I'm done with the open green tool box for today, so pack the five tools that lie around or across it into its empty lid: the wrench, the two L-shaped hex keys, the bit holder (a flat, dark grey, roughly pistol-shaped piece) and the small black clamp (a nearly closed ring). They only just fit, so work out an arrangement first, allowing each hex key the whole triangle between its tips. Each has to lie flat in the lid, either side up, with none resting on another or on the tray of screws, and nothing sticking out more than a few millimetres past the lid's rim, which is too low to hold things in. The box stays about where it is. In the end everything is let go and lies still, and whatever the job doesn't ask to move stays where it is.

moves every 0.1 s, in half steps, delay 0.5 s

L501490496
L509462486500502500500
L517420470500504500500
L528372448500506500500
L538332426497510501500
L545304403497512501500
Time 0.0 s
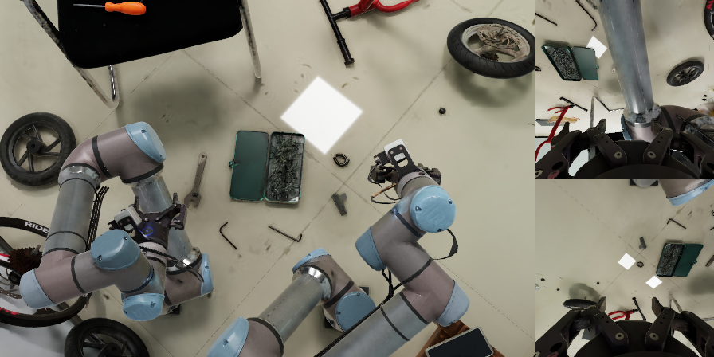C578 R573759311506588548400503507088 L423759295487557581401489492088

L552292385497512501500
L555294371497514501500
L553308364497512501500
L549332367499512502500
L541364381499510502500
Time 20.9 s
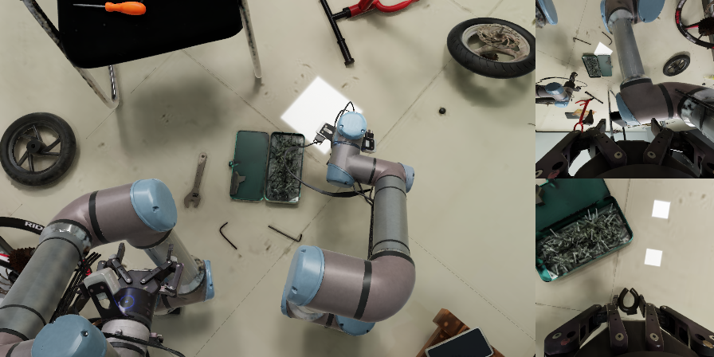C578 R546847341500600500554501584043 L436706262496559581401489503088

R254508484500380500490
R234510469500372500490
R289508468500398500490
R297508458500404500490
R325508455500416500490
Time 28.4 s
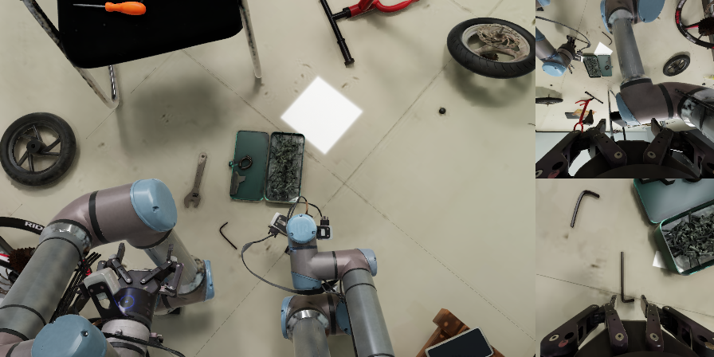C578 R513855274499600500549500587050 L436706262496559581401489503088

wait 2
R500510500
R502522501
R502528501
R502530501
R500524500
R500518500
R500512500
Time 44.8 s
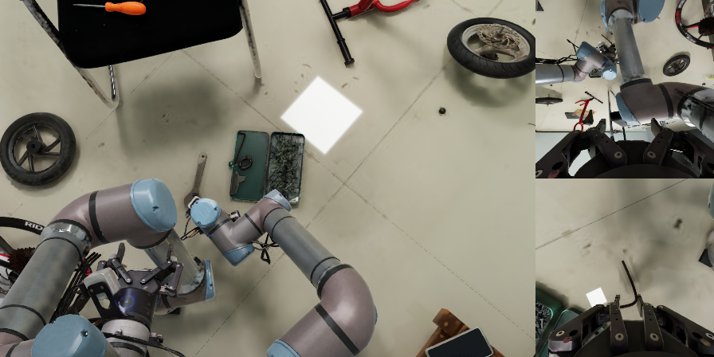C578 R452850283501600500407500462036 L436706262496559581401489503087

hold
hold
hold
hold
hold
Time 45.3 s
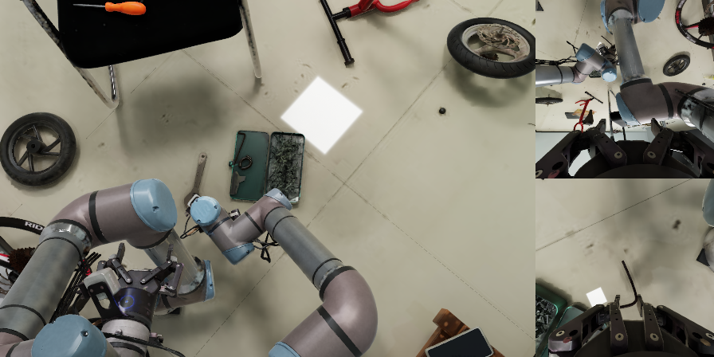C578 R452848284500600500407500462036 L436706262496559581401489503087

R500500513500506500490
R501500547500520500490
R504498599500542500490
R514500657500568500490
R528500715500592500490
R550504762500612500490
R547504715500592500490
R567508732500600500490
R588514739500604500490
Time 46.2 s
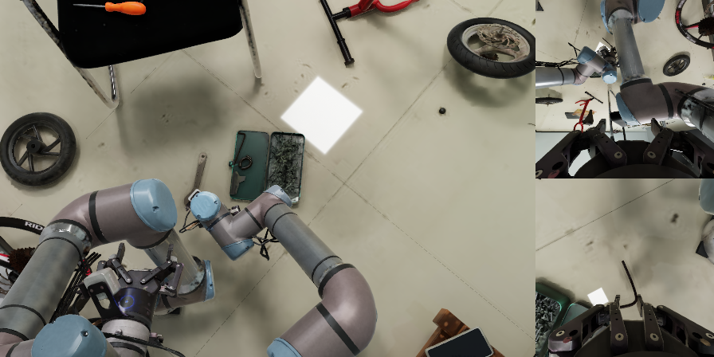C578 R452847289500600500405500469036 L436706262496559581401489503087

R575512688500584500490
R594516697500588500490
R603518689500586500490
R605520677499582502490
R591518643499568502490
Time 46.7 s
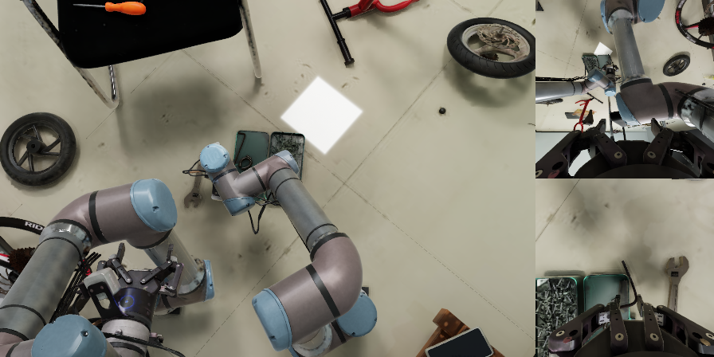C578 R458847323500600500402500518036 L436706262496559581401489503087

R566514598499546502490
R540510558498528499490
R522506529498514499490
R510504514498508499490
R504504506
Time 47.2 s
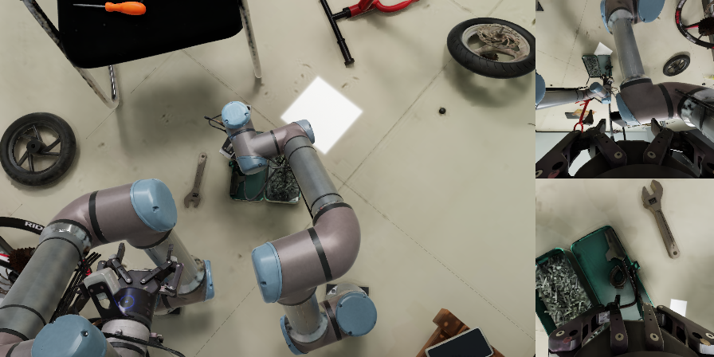C578 R472849352500600500420500560036 L436706262496559581401489503087

R502504501
R502502501
hold
hold
hold
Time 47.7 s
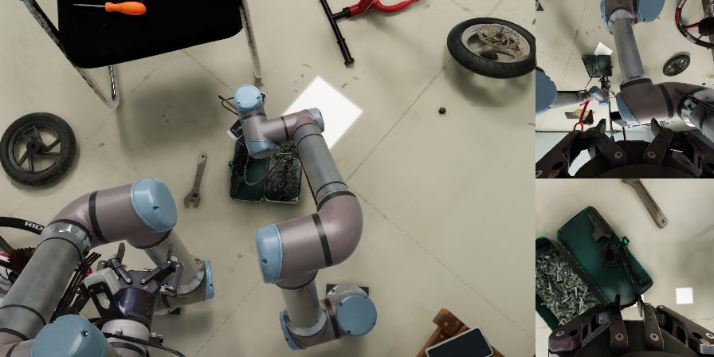C578 R478850362500600500430500572036 L436706262496559581401489503087

hold
R498512499
R498524499
R498536499
R499538497
R499532497
R499522497
R498514499500498500514
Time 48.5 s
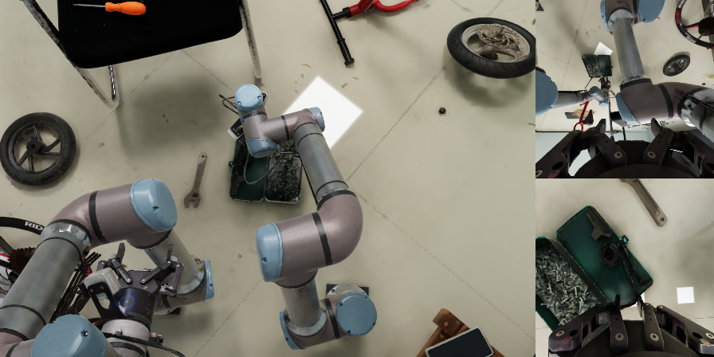C578 R478851362500600500431500573036 L436706262496559581401489503087

R498506499500498500507
R498502499500498500507
R498498499500500500507
R498486499
R498474499
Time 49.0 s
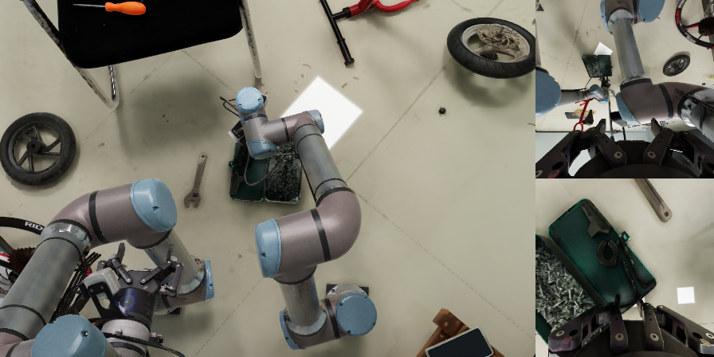C578 R478855362500600500431500573036 L436706262496559581401489503087

R499452497
R496430499
R490426492
R483430488
R485446489
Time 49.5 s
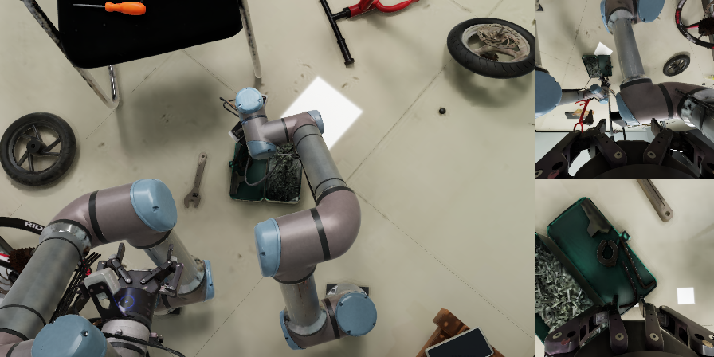C578 R478856362500600499431501572043 L436706262496559581401489503087

R488464492
R493476496
R496486499
R498490499
R500492500
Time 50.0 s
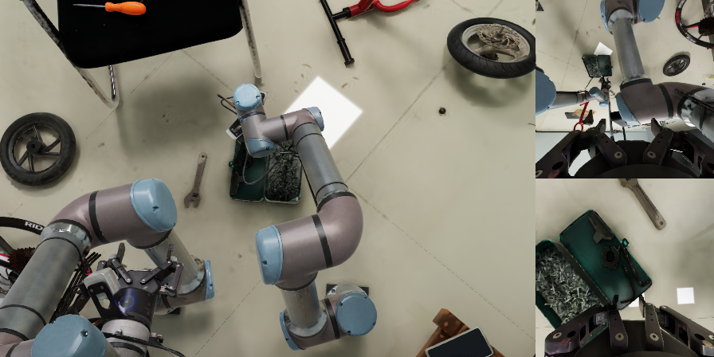C578 R477848361500600499431501572043 L436706262496559581401489503087

R500494500
R499496502
hold
hold
hold
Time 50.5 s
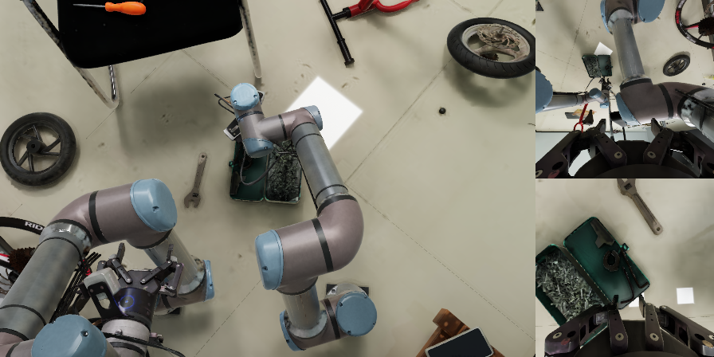C578 R476845360500600499431501572043 L436706262496559581401489503087

hold
hold
R467506480500488500500
R386520432500464500500
R286536360500430500500
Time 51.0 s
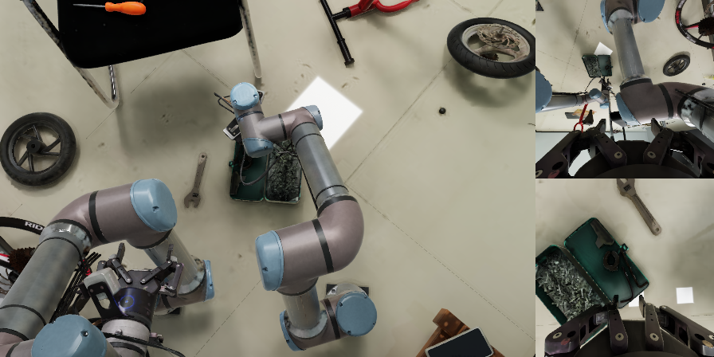C578 R476844361500600500431500572043 L436706262496559581401489503087

R302536367500436500500
R252546310500414500500
R315536348500434500500
R301540316500426500500
R358530359500446500500
R376528367500452500500
R420520407500468500500
R448514440500478500500
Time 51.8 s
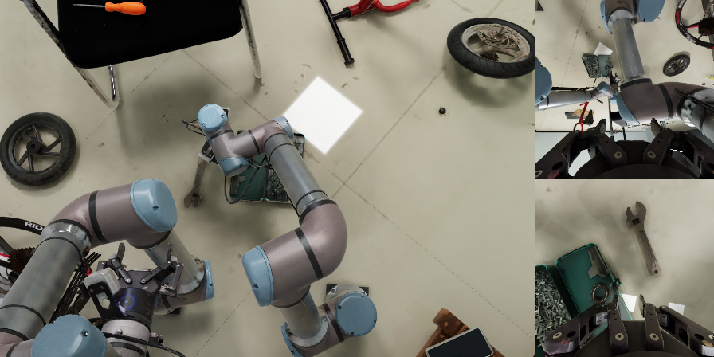C578 R451848344500600500413500550043 L436706262496559581401489503087

R474508466500488500500
R487506483500494500500
R494504492
R497504495
R501504498
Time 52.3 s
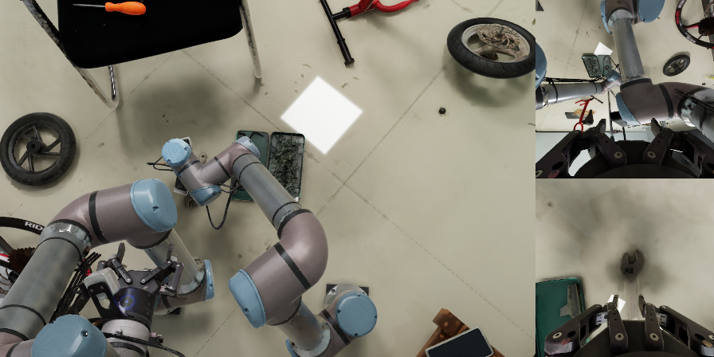C578 R429852324500600500403500524043 L436706262496559581401489503087

hold
hold
hold
hold
hold
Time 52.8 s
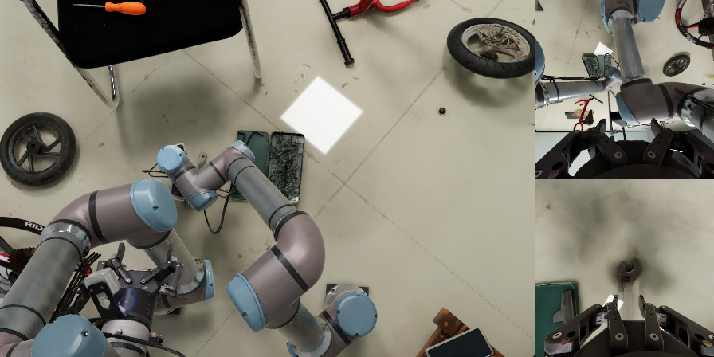C578 R426853320500600500402500520043 L436706262496559581401489503087

R499508504500494500500
R496518505500486500500
R496530505500486500500
R496538505500490500500
R497532503500494500500
R497526501
R498520499
R500512500500498500460
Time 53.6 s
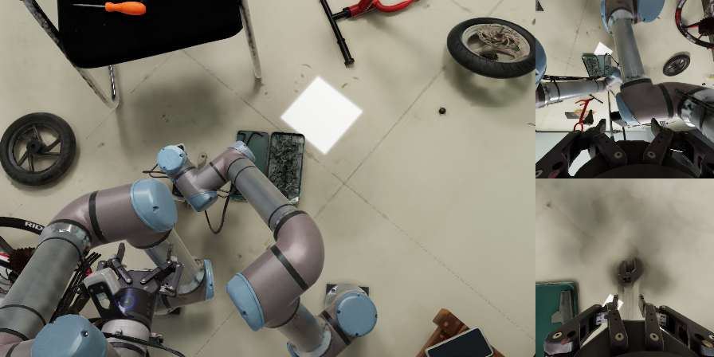C578 R426854320500600500402500518043 L436706262496559581401489503087

R500508500500500500460
R500504500500500500460
hold
R500500500500500500473
R500500500500500500480
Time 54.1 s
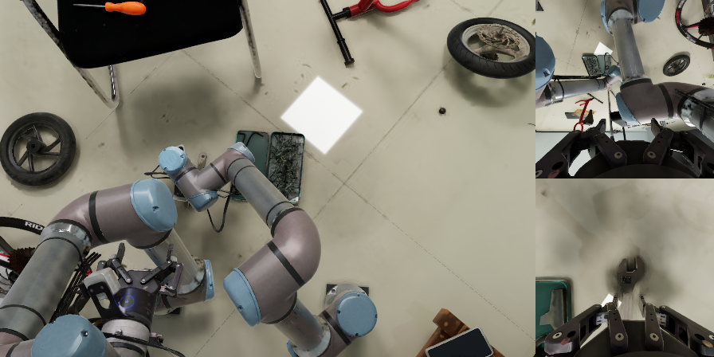C578 R426858321500600500401500514043 L436706262496559581401489503087

R500500500500500500480
R500500500500500500480
hold
hold
hold
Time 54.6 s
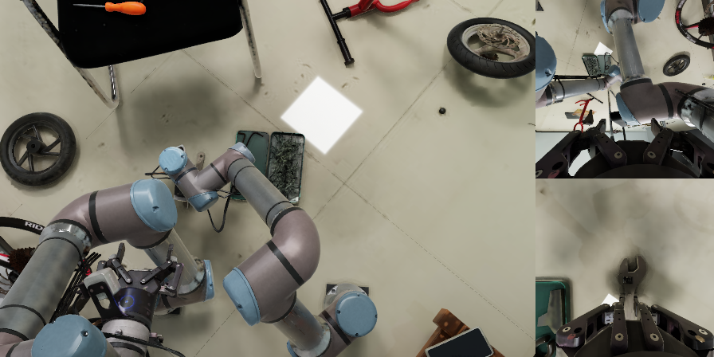C578 R426859321500600500401500514020 L436706262496559581401489503087

hold
R500486500
R500472500
R503450499
R502428501
R509426503
R518428504
R516446503
R513462505
R508476503
R504486501
